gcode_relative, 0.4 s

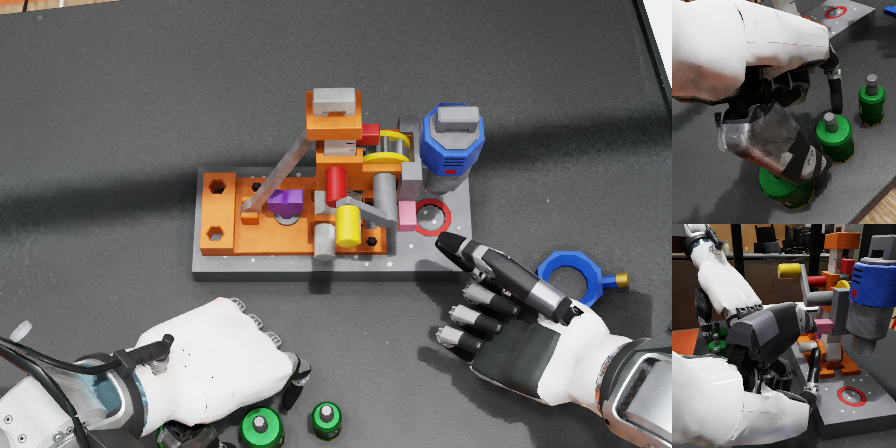R 346 -79 109, 74 66 12, 21 -6 -98, 21, tips 10 87 182, 0 123 182, -11 82 116, -28 85 117, -46 87 119. L 244 73 37, -21 -14 -97, -57 82 0, 46, tips 6 -70 186, -4 -134 182, -16 -83 118, -33 -83 117, -51 -87 118. Camera 94 36 769, 39 -5 -92, -14 -99 0

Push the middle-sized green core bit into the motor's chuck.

T1 G91 G1 X0.0 Y0.0 Z0.0 A0.0 B0.0 C0.0 S27.2
T2 G91 G1 X-0.7 Y-0.8 Z0.0 A0.0 B0.0 C0.0 S0.0
T2 M100 (thumb) 0.0 -8.2 -1.8
T2 M100 (index) -0.1 7.5 -1.4
